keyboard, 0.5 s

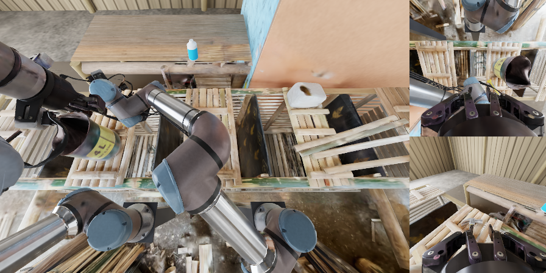R -477 598 527, -41 70 58, 82 1 57, 41. L -335 369 252, 0 97 26, -100 0 1, 40. Camera 760, -1 91 41, 100 1 0

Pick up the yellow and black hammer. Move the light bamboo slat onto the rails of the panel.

esc
